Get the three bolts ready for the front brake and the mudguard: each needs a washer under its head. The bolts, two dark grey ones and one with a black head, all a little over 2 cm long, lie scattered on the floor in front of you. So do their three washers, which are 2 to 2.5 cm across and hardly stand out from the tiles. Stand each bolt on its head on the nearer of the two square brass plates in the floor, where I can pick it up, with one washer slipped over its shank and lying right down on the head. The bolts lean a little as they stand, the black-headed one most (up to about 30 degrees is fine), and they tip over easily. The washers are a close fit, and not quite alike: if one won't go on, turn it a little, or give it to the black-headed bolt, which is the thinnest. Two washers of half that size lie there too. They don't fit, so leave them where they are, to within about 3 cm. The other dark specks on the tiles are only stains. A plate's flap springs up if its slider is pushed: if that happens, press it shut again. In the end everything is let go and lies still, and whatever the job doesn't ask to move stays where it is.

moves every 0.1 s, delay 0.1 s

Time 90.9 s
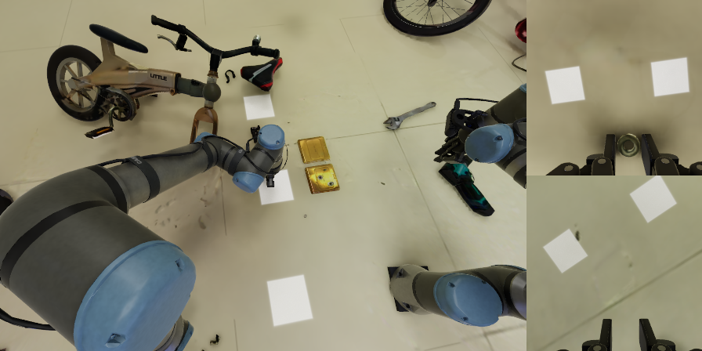C569 R653663332500600499540501592026 L507705326500600499495501600025

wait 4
L500499500
L500497500
L500498500
L500500500
hold
hold
L500500500500500500495
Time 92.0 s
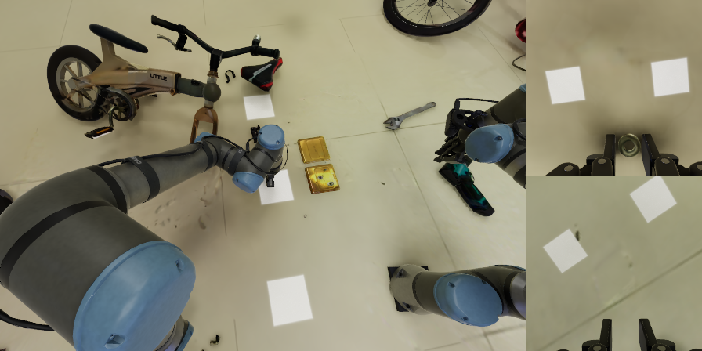C569 R653663332500600499540501592026 L507705326500600500495500600025

L500500500500500500495
L500500500500500500495
hold
L500500500500500500490
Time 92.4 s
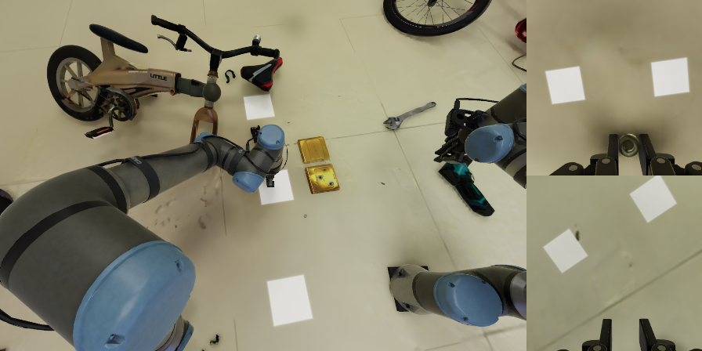C569 R653663332500600499540501592026 L507705326500600500495500600020

L500500500500500500490
L500500500500500500491
L500500500500500500493
L500494500500500500493
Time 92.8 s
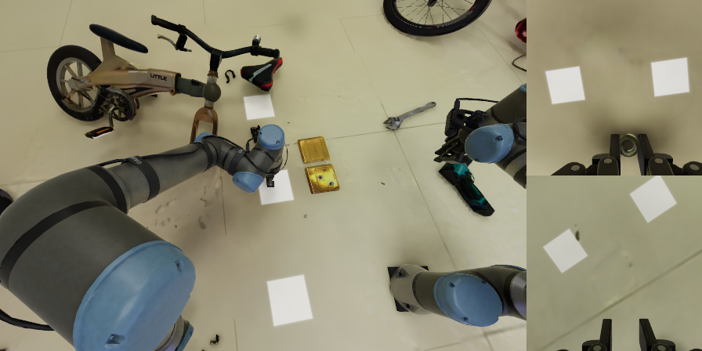C569 R653663332500600499540501592026 L507705326500600499495501600018

L500488500500500500493
L508479501501506502490
L516475502501512504490
L534478502502527508490
L545485502502538511490
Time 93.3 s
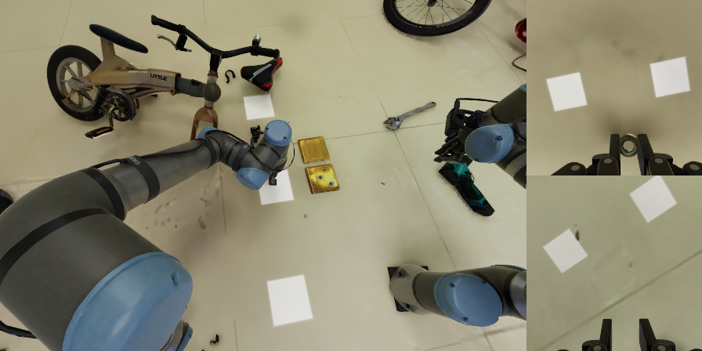C569 R653663332500600499540501592026 L511697327495600501509500600018

L555491503504546513490
L556492503506547513490
L556493503508546512490
L554493502509545510490
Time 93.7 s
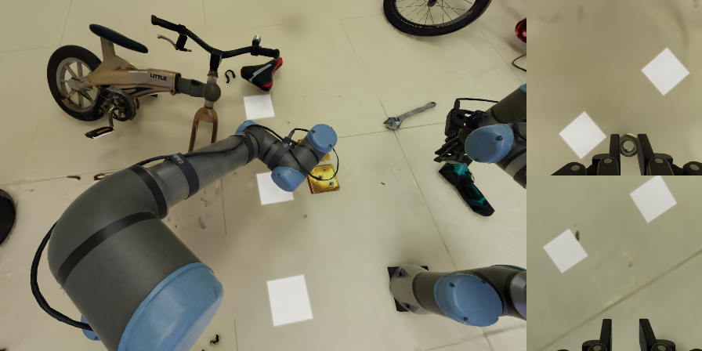C569 R653663332500600499540501592026 L532694328483597514563500578018

L555493503511545509490
L557492503512546507490
L557495503512542506490
L553497503510537504490
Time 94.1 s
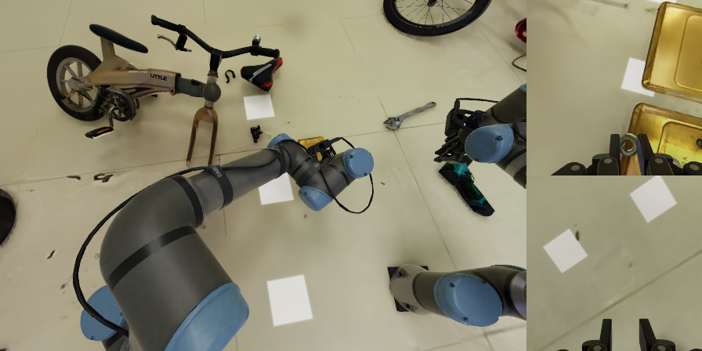C569 R653663332500600499540501592026 L552692329488592537595500531018

L543503502507523502490
L534507501504513500490
L522508500501503500490
L516506500
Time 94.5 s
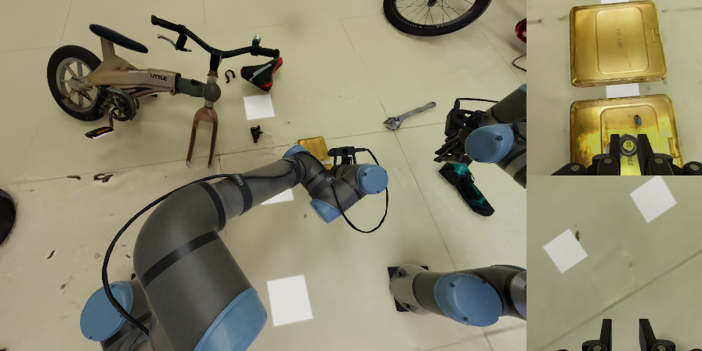C569 R653663332500600499540501592026 L565694330495589544599500510018

L508503500
L504501500
hold
hold
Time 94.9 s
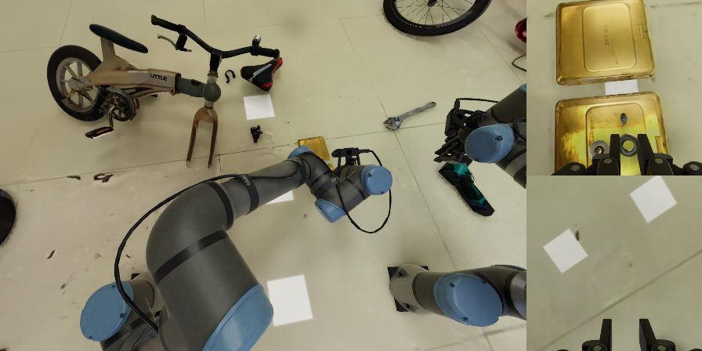C569 R653663332500600499540501592026 L567695330495590544599501510018

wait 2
L500501501
L500502503
L498504507
L497505511
L497505512
L498505511
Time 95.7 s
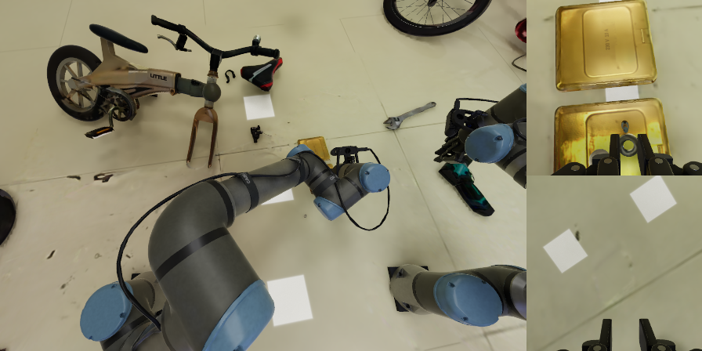C569 R653663332500600499540501592026 L566696333495590544599501510018

L499503507
L499502504
hold
hold
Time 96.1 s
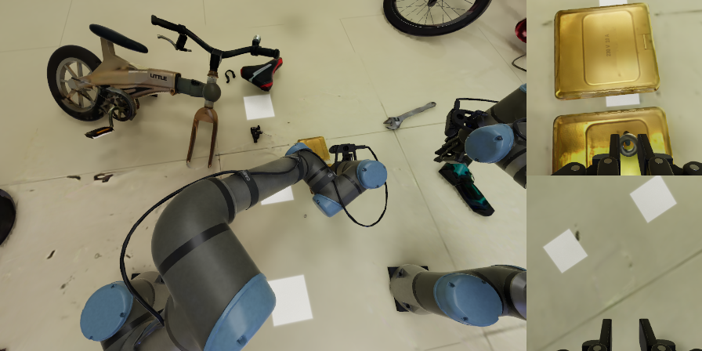C569 R653663332500600499540501592026 L565697335495590544599500510018

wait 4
L500501501
hold
L500502501
L500502500
hold
L500502500
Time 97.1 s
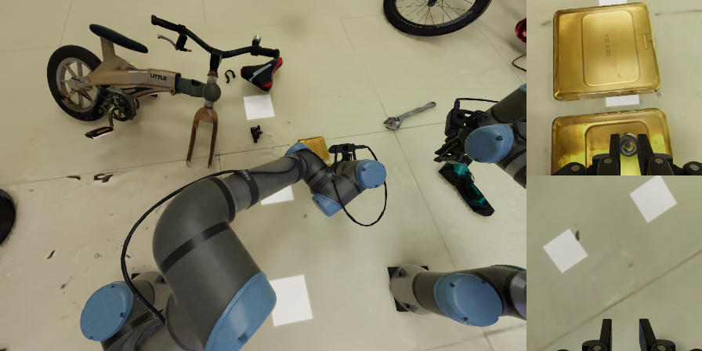C569 R653663332500600499540501592026 L565698335495590544599500510018

hold
hold
L500501500
L500502500
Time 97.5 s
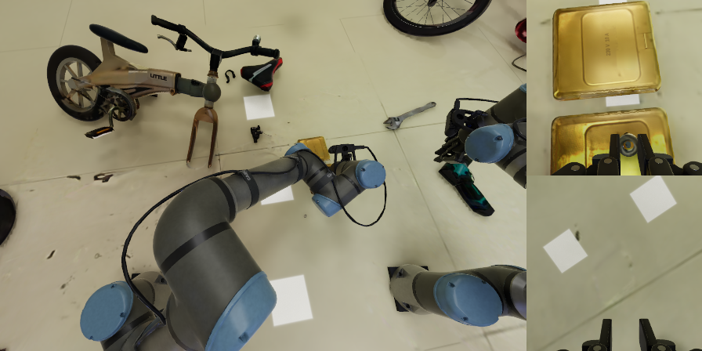C569 R653663332500600499540501592026 L565698335495590544599500510018

L500502500
L500502500
L500502500
L500502501
L500502501
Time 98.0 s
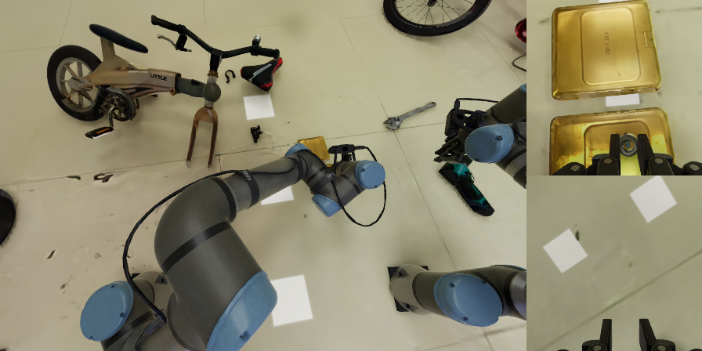C569 R653663332500600499540501592026 L565699335495590544599500510018

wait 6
L500501500
L500502501
L500502501496500499490
L500502501491500499490
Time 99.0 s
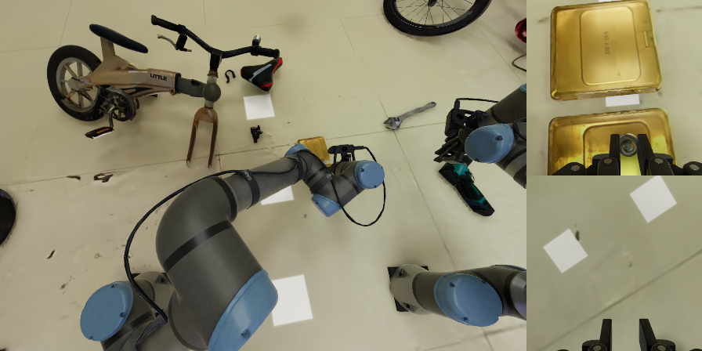C569 R653663332500600499540501592026 L565700335495590543599500510018

L500502500487500498490
L500501501487500498490
L499502500489500499490
L500502501491500500490
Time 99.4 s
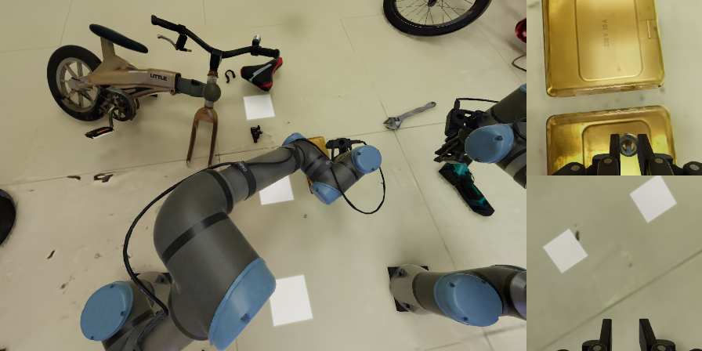C569 R653663332500600499540501592026 L565701336497596529599500510018

L500502500495500500490
hold
hold
hold
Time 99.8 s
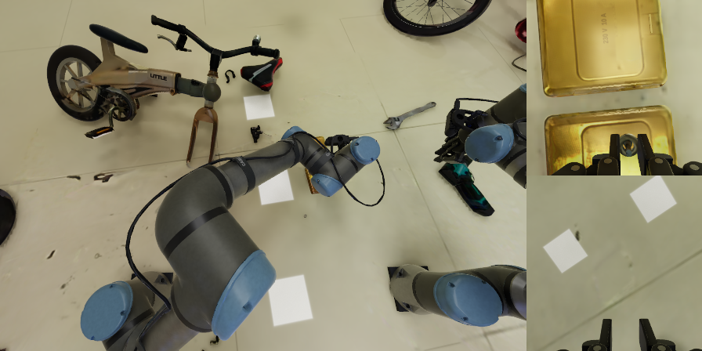C569 R653663332500600499540501592026 L565701336497597524599500510018

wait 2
L500500500500500500514
L500499500501500500510
L500499500501500500510
hold
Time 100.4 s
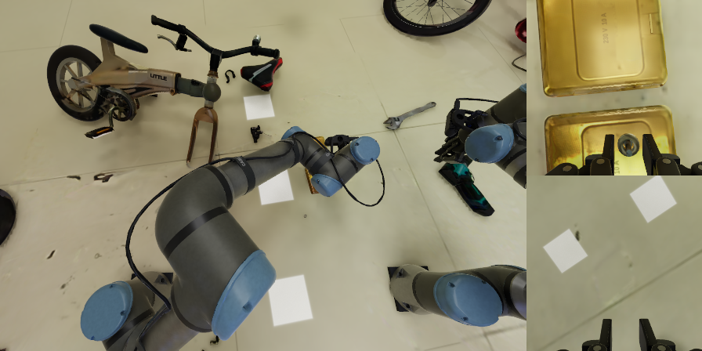C569 R653663332500600499540501592026 L565701336497597525599500510028

L501493498
L501488497
L494478490502505500500
L487472484503509500500
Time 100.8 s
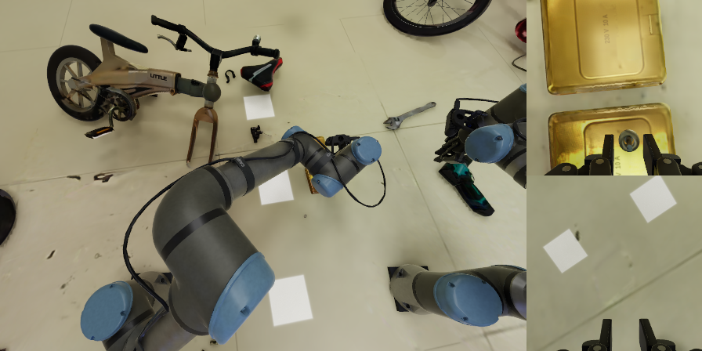C569 R653663332500600499540501592026 L565698335497597525600500509027

L472475473508520500500
L464482467511528499500
L457492463514534498500
L459496465513534497500
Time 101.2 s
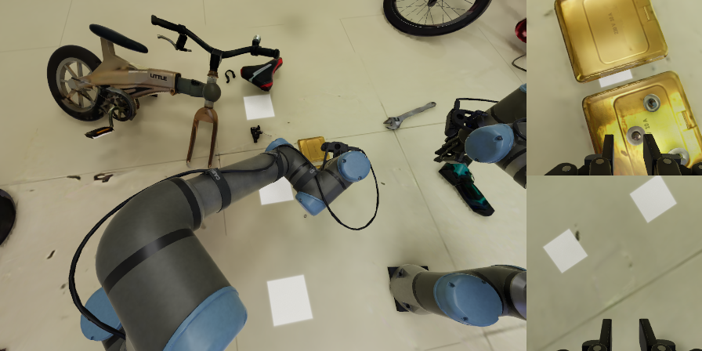C569 R653663332500600499540501592026 L553691323508593536598500478027

L458501464513535495500
L457501463513536493500
L458501463512535492500
L461501466510533492500
